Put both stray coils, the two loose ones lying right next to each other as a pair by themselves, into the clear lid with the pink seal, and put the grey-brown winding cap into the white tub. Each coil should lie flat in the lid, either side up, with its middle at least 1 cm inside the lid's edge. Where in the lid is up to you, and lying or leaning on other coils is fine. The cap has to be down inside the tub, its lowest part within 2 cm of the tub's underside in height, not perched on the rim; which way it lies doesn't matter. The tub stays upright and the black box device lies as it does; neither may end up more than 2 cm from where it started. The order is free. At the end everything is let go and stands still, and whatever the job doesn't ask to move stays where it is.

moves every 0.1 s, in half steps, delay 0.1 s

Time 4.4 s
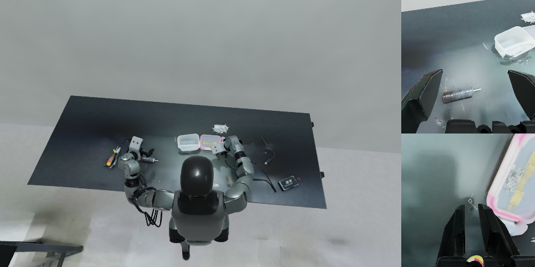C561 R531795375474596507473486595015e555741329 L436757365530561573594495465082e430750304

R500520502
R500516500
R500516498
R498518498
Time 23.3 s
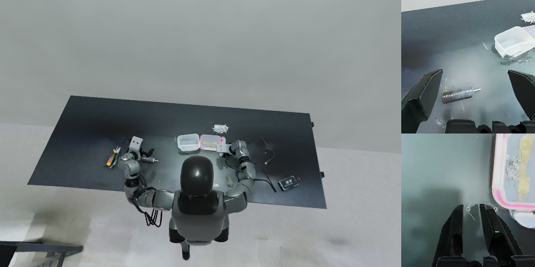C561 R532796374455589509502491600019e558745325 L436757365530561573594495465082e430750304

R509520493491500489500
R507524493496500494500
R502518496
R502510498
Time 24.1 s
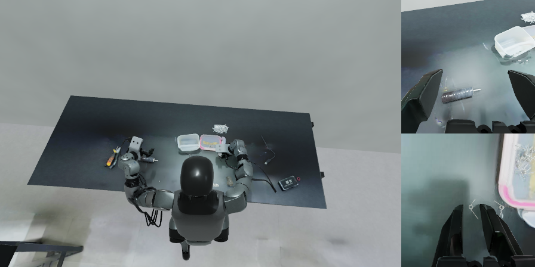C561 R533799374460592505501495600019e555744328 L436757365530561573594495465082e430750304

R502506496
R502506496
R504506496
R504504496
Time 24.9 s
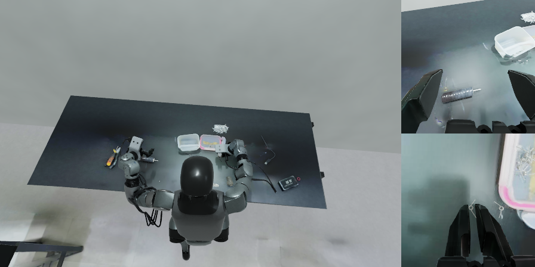C561 R533799374461592504499495600007e555744328 L436757365530561573594495465082e430750304

R502504498
R503506494
R503506494
R503506494
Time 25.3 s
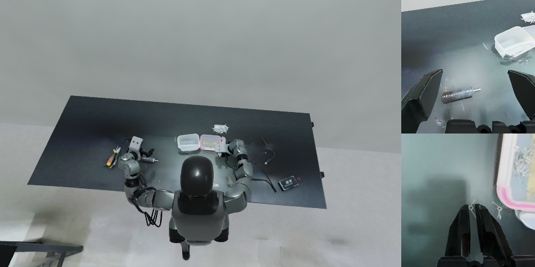C561 R533799374461592506500494600007e555744328 L436757365530561573594495465082e430750304

R503506494
R503506494
R503506494
R503506494
R503506494
R503506494
R502498496
R500492500
R500492500
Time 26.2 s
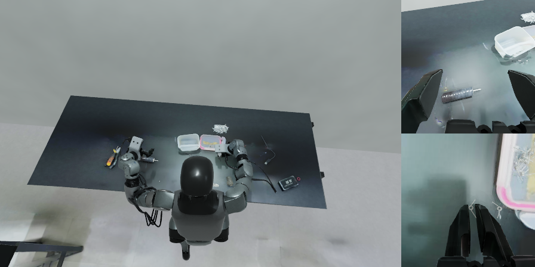C561 R533799374461592506500494600007e555744328 L436757365530561573594495465082e430750304

R502494500
R500494502
R500494502
R502496502
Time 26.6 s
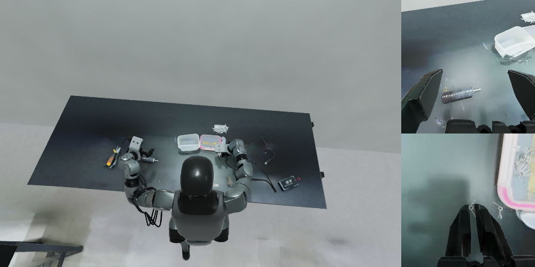C561 R533799374462592505501495600006e555744328 L436757365530561573594495465082e430750304

R502494502
R500496502
R498496502
hold
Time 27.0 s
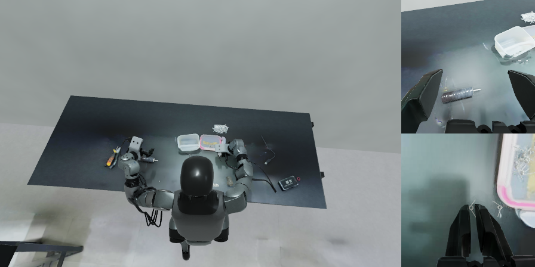C561 R533799374462592505500495600006e556744327 L436757365530561573594495465082e430750304

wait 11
R495488508502514504500
R489474515505528510500
R482468522509540513500
R476466528509542515500
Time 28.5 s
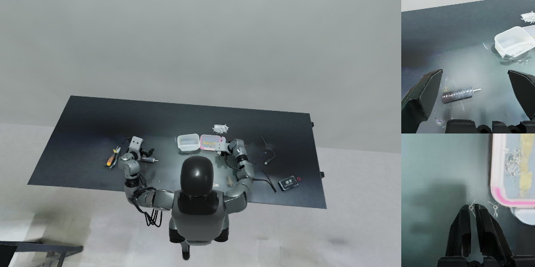C561 R532796375459591510510494599006e557745326 L436757365530561573594495465082e430750304

R475470532509544515500
R475476534509544515500
R471486533509544515500
R473490534509544513500
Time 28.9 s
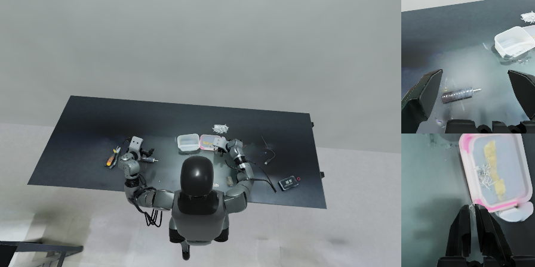C561 R527791381456586526536491593006e557747324 L436757365530561573594495465082e430750304

R473494534509544513500
R475496534509542513500
R477500534509542513500
R477502534509544513500
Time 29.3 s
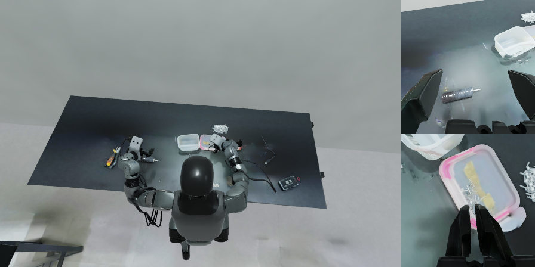C561 R522790388457580542559490580006e551750324 L436757365530561573594495465082e430750304

R477506534509544513500
R479512532507544513500
R482516530507540511500
R484514527507534509500
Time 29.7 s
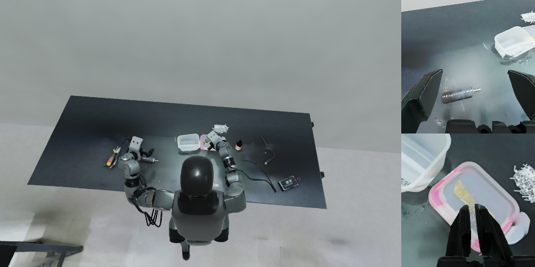C561 R518791394463574556579493561006e544753324 L436757365530561573594495465082e430750304

R486510523507528507500
R487510517506516503500
R487510513504508502500
R487508511
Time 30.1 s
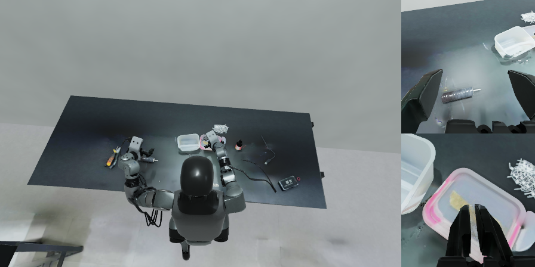C561 R517793398470571563588495548006e539753324 L436757365530561573594495465082e430750304

R483508511
R483510509502500498506
R485510507
R488506503
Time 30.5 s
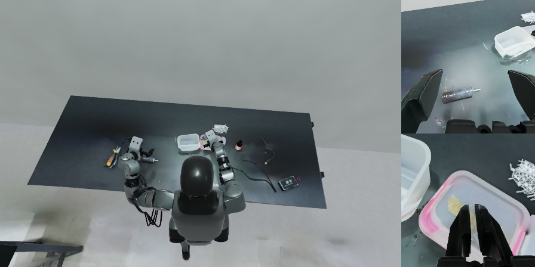C561 R515795399471571564589495546006e537751326 L436757365530561573594495465082e430750304

R490500503
R490496503
R490496503
R490496501504496500514
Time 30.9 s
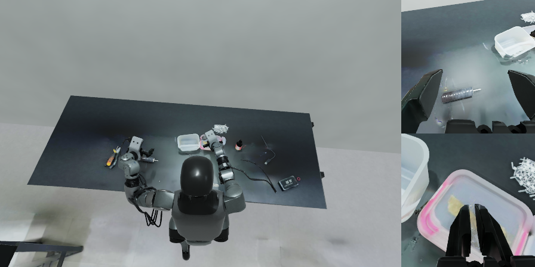C561 R515796400471571564589495545006e537751326 L436757365530561573594495465082e430750304

R490496501504496500514
R490496501504496500509
R494500500
hold
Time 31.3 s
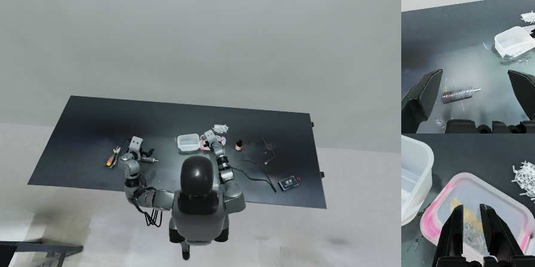C561 R514795400470570565588495546019e536751326 L436757365530561573594495465082e430750304

hold
hold
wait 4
R511486491496496498500
R522472480492490497500
